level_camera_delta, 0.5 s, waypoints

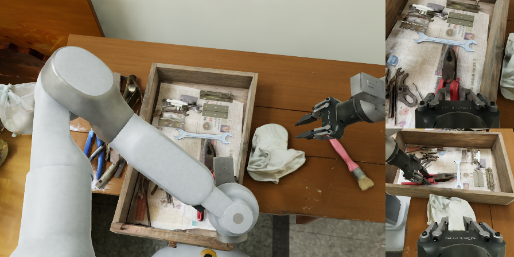R 253 776 298, -50 86 5, 10 1 99, 30. L 63 921 219, -2 90 43, 100 -1 7, 34. Camera 951, 0 93 36, 100 0 0

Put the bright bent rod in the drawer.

R500500500500500500501 L488407502500500500501
